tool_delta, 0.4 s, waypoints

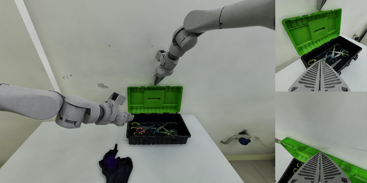R 114 327 666, -23 85 48, 91 1 42, 0. L -33 429 457, 46 65 60, 79 0 -61, 0. Base. Camera 626, 0 50 86, 100 1 0

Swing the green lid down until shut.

R491496496500503499500 L500500500500499500500 B500500500
